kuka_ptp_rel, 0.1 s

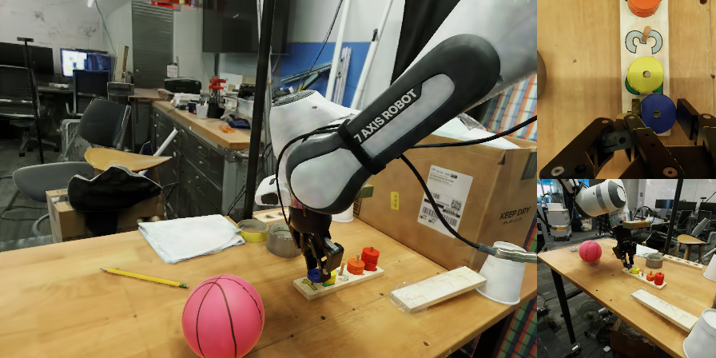R joints 5 14 1 -121 -24 129 -67, 557 2 50, -1 -33 -95, -100 0 1, 35. Camera 143 413 406, 80 -52 -30, -52 -85 10

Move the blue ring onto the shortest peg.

PTP_REL {A1 -0.02, A2 -0.10, A3 -0.01, A4 -0.12, A5 -0.01, A6 -0.03, A7 -0.02}
GRIP(25.2)
